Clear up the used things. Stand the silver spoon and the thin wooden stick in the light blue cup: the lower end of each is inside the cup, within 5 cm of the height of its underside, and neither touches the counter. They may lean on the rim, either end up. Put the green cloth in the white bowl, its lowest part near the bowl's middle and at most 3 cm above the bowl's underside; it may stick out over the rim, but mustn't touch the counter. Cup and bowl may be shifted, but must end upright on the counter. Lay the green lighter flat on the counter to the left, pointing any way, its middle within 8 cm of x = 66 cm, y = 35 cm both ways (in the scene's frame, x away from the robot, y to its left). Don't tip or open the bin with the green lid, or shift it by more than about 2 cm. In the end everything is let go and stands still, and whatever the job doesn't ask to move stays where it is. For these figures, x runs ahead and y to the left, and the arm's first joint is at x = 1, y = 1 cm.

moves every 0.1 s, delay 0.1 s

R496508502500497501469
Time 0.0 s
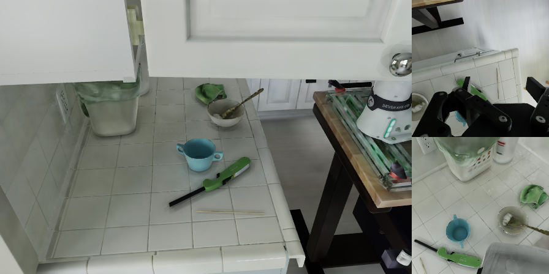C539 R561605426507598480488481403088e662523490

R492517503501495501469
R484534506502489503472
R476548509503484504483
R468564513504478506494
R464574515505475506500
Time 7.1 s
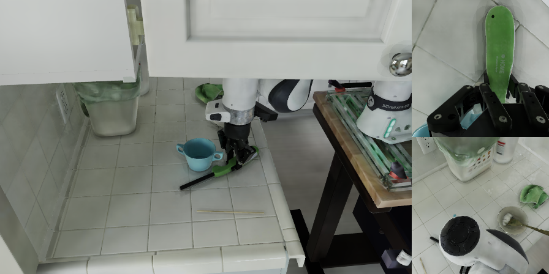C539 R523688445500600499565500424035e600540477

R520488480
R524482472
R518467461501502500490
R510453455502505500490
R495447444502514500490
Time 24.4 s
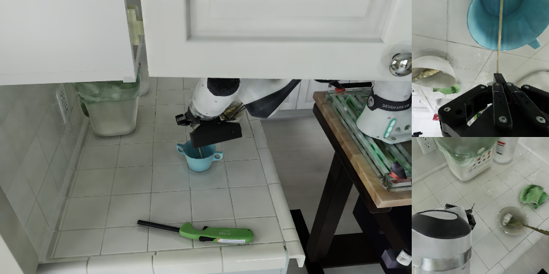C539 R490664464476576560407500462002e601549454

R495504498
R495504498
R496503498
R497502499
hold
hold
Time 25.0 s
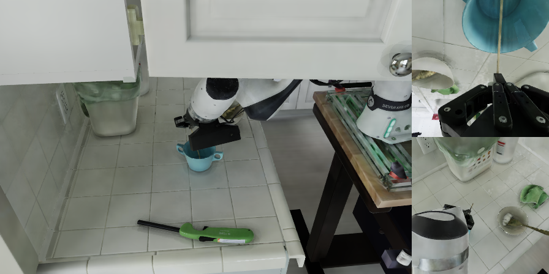C539 R489665463475576560408500462002e601550454

R501499502
R502499502
R502499501
R502499500
R502499500
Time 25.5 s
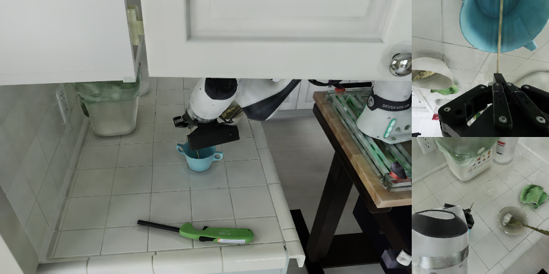C539 R489666464475576560407500462002e600550454

R503499500
R502499500
R502499500
R502499500
hold
R501499500500500500524
R501499500500500500524
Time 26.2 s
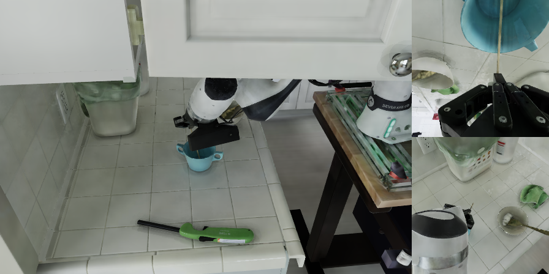C539 R489666464476576561407500462003e600550454

R501499500500500500522
R501499500500500500511
hold
hold
hold
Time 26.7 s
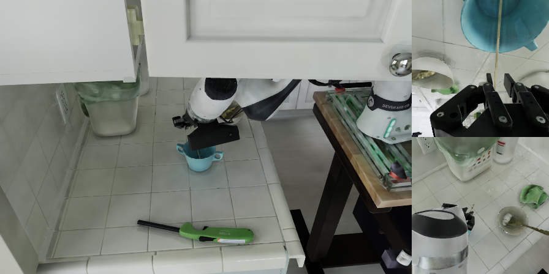C539 R489665464476576561407500462026e601550454

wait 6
R501500499
R503494495
R505488490
R512477489497503501500
R519468488494506503500
R530466506486515506500
R540468524479522508500
R547472540474528510500
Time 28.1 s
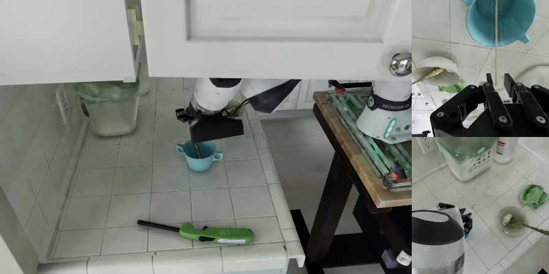C539 R495656462479579557404494473026e607543459

R550475548471530511500
R552482548470532511500
R553487546469533511500
R553493543470534510500
R552497542471535509500
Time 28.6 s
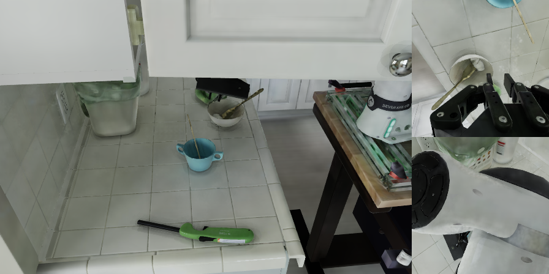C539 R511648481488593536403481517026e620529478

R550500541473537507500
R548502540474538505500
R544506539476539503500
R541509538477540501500
R538513538479540500500
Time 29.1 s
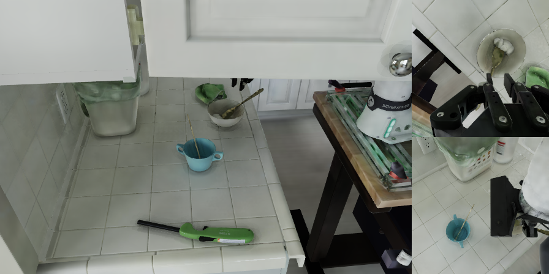C539 R530650497498599510423492564026e633524495

R535515538480540499500
R530515536483537499500
R525514533485534499500
R516510525489526499500
R509507519492520500500
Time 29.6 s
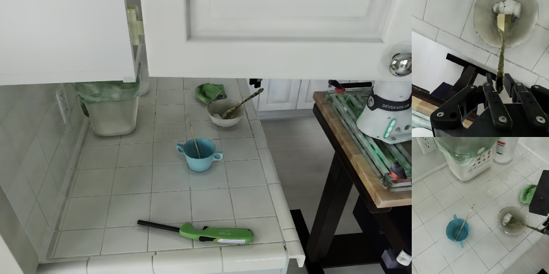C539 R544657510503599488457512589026e638523501

R502503512496513501500
R497500508498508502500
R495498507499505502500
R493497507500505502500
R493497507500504502500
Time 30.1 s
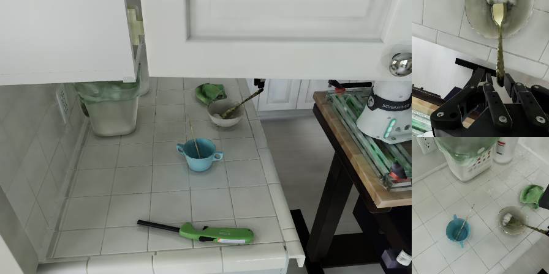C539 R546658511503599484464516592026e639523502

R493497507500504502500
R493497507501503502500
R494497506501503502500
R495498504
R497499503
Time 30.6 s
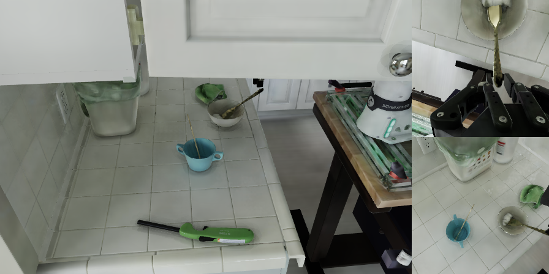C539 R545657513501599484467516593026e639523503

R498500502
hold
hold
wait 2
R500507500500499500512
R500514499500498500512
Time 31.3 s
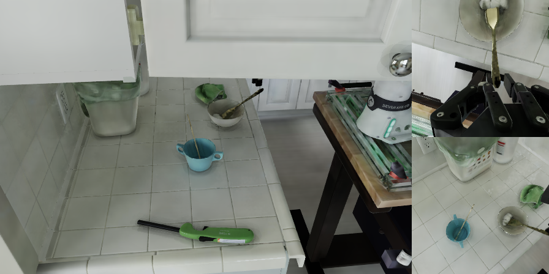C539 R544657513500599484467516593028e638523502

R500522498500498500510
R500529498501497499500
R501531497501496499500
R501530498502496499500
R501525498502496499500
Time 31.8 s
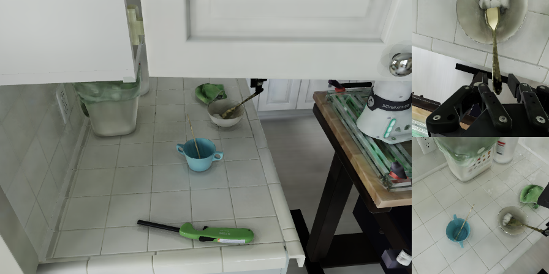C539 R544662512500598483468516593038e633524499

R502521499501497500500
R502514499501497500500
R501509499500497500500
R501506498500497500500
R501504497500497500500
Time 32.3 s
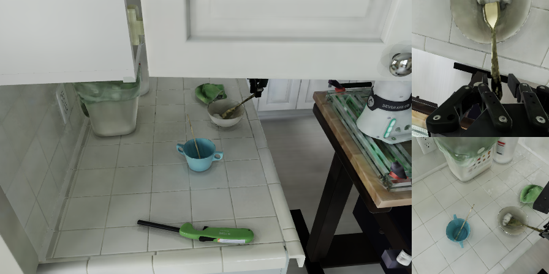C539 R544668512501599484468516593038e628525496

R501504497500497500500
R501504497500497500500
R501504498
R501504499
R500503500
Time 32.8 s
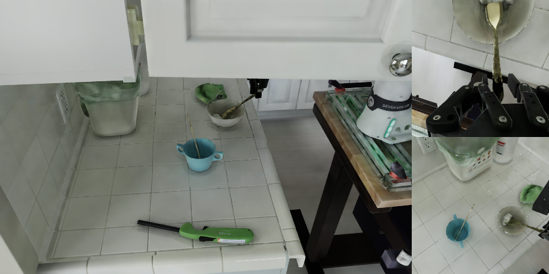C539 R544668512501599484466516593038e627525495

R500501500
hold
hold
hold
R500499500500500501462
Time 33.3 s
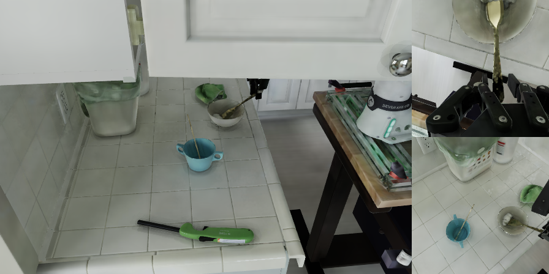C539 R544669512501599484465515592038e626525495

R500499500500500501462
R500499499500500500465
R501499499500500500476
R501499499500500500484
R501499499500500500484
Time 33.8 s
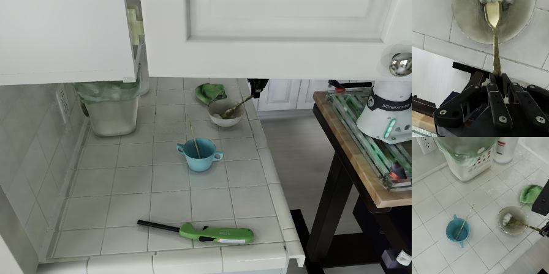C539 R544669512501599484465515592016e627525495

R506496501500500500484
R511494504
R515483505
R517473507
R515457505
R513445502497502501490
R504433495499496501490
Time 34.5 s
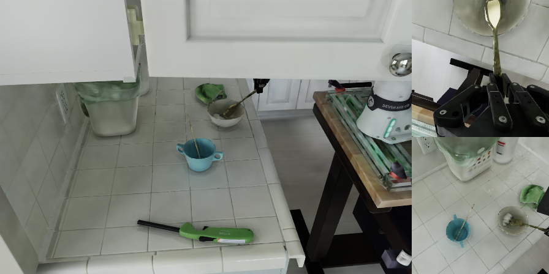C539 R547661514502599487463513592016e636524501

R496425490501489502490
R479429479505479502490
R465437472509472502490
R452459465511468501490
R443479461513465499490
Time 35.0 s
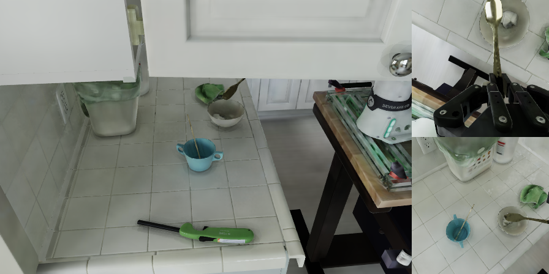C539 R541639506499599489443509582016e649523506

R437495460514464497490
R432504461515464495490
R429509461514465494490
R427511461513467493490
R434518466512470493490
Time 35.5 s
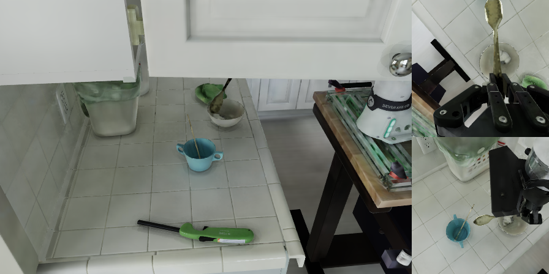C539 R518635486499600503411497545016e631525492

R441525471512473493490
R454528480510479494490
R465529486508483494490
R478520494505490495490
R486510499503495496490
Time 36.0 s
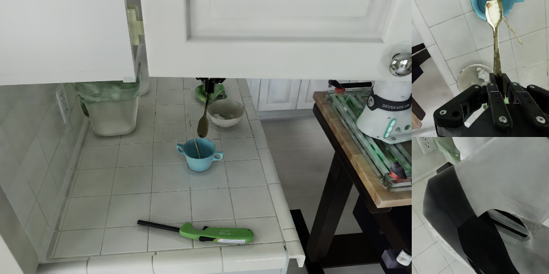C539 R503644476500599514402498519016e614531478

R492503503501498497490
R495499503
R497499503
R499499504
R498501504
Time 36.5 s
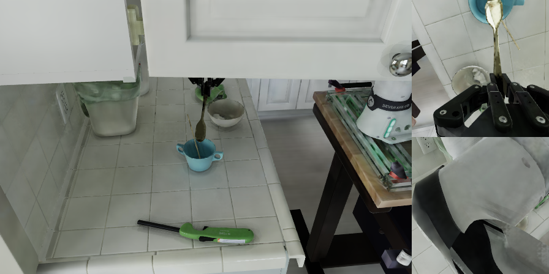C539 R501644476501599515402499517016e611533475

R498502503
R498503501
R499502500
hold
hold
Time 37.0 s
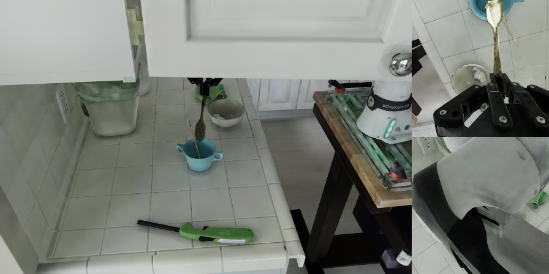C539 R500645477503599515402500518016e609534475

R501499499
R501499499
R502499499
R502499499
R502499500
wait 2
R501505498
R501511495
R501522491
R501532489
R499537489
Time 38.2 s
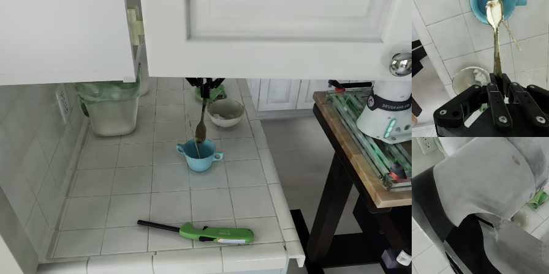C539 R501648475504599515401501517016e608535474

R497538491
R496533493
R495528495
R495522496501501503490
R495519497501502503490
